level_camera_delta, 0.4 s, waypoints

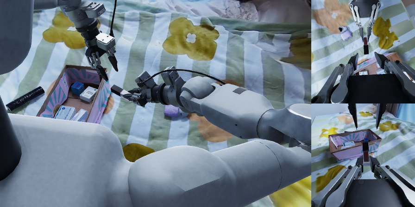R -89 825 757, -69 54 47, 56 0 83, 20. L -142 766 795, 32 93 -19, -54 1 -84, 49. Camera 1006, 1 75 66, 100 -1 0

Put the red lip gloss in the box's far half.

R500500500500500500486 L519557486499498498501
